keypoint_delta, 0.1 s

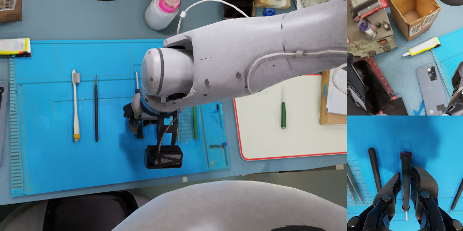R 212 831 135, 2 98 -18, -100 1 -6, 14. L -158 633 205, 19 58 79, 97 1 -23, 121. Camera 852, 32 93 17, 95 -33 0

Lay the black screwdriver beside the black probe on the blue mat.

R500503499512500500486500499
